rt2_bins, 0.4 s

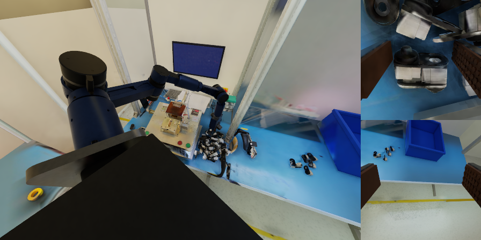R 329 -503 699, 78 2 -63, 32 -87 38, 75. L 557 269 16, 1 0 -100, -100 -8 -1, 60. Base. Head 45 47. Camera 5 43 753, 48 48 -73, 71 -71 0

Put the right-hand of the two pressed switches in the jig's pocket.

0 128 128 128 128 128 128 0 128 128 128 128 128 128 110 128 128 128 128 128
